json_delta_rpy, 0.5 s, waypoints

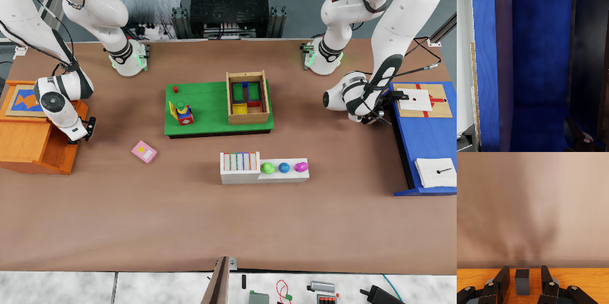R 435 -694 46, -2 -34 -94, 100 -4 0, 42. L 315 784 133, -2 99 -15, 1 -15 -99, 89. Camera 853 32 1049, -32 -1 -95, 0 100 -1

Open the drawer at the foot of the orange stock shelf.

{"right": {"position": {"x": -2.5, "y": 0.9, "z": 3.7}, "rotation": {"roll": 0.0, "pitch": -0.1, "yaw": 0.0}}, "left": {"position": {"x": -0.2, "y": -3.8, "z": -8.7}, "rotation": {"roll": -1.5, "pitch": 0.5, "yaw": -0.4}}}
